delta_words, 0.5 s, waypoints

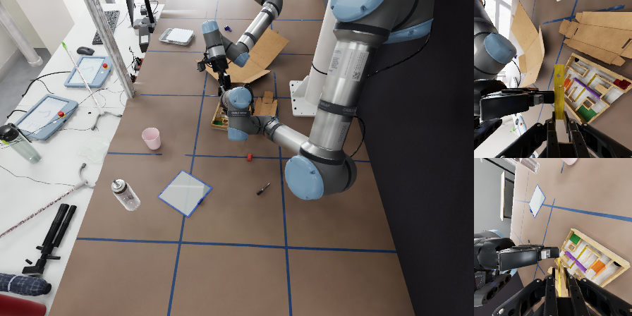R -46 875 969, 27 72 -64, -28 70 66, 21. L -75 884 931, -27 70 66, 28 71 -65, 21. Camera 1020, 0 82 57, 100 1 0

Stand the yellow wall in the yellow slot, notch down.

R right 3 down 5 near 5 tipaway 0 open 1 L right 0 tipaway 0 close 21
